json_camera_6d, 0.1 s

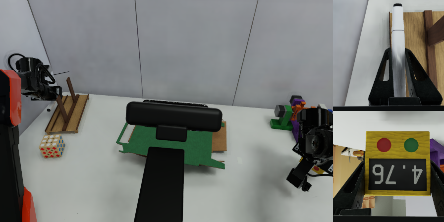R 449 137 658, 56 29 78, -61 -50 62, 67. L -450 -54 893, -4 11 99, 100 -4 5, 14. Camera 593, 0 -78 -63
{"right": {"position": [0.449, 0.137, 0.658], "rotation": [-0.567, 0.818, 0.100, -0.605, -0.496, 0.623], "gripper": 0.067}, "left": {"position": [-0.450, -0.054, 0.893], "rotation": [-0.050, -0.993, 0.110, 0.998, -0.045, 0.049], "gripper": 0.014}}

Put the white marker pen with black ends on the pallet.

{"right": {"position": [0.452, 0.141, 0.662], "rotation": [-0.570, 0.815, 0.102, -0.602, -0.499, 0.623], "gripper": 0.060}, "left": {"position": [-0.451, -0.054, 0.893], "rotation": [-0.050, -0.993, 0.110, 0.998, -0.045, 0.049], "gripper": 0.008}}
